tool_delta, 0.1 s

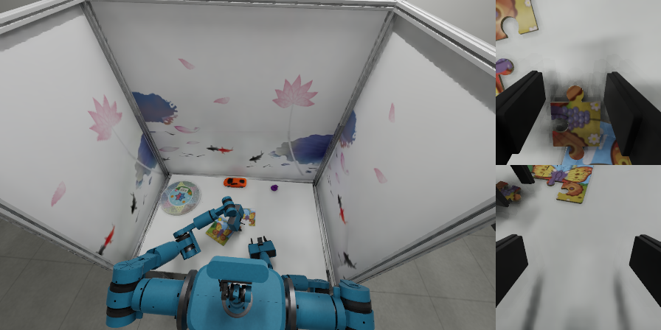R 80 1235 452, -13 63 77, 99 -1 17, 72. L -28 1265 551, 25 97 -7, -30 1 -95, 43. Camera 1294, 1 76 65, 100 -1 0

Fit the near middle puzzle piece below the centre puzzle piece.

R500500500 L498500497500500500501
